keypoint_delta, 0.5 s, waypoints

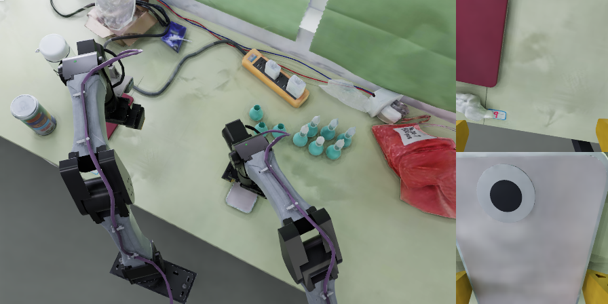R 55 1035 267, 3 100 -4, 90 -4 -44, 75. L -283 918 403, 0 100 -2, 98 0 -21, 92. Camera 1049, 0 94 33, 100 0 0

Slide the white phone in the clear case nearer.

R494503503479498515509503496 L500500500504500499496500501
